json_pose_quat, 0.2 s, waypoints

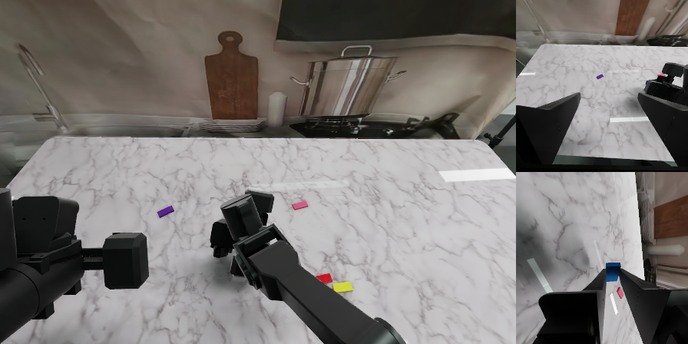R 501 10 75, 75 9 -66, 66 -20 73, 17. L 352 222 273, 75 1 -66, 2 -100 1, 85. Camera 165 -6 621, 68 -1 -73, -1 -100 0
{"right": {"position": [0.501, 0.010, 0.075], "rotation": [0.228, 0.691, 0.591, 0.346], "gripper": 0.017}, "left": {"position": [0.352, 0.222, 0.273], "rotation": [0.001, -0.911, -0.008, -0.413], "gripper": 0.085}}

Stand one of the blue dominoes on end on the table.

{"right": {"position": [0.501, 0.016, 0.066], "rotation": [0.187, 0.750, 0.493, 0.399], "gripper": 0.014}, "left": {"rotation": [0.001, -0.911, -0.007, -0.413]}}
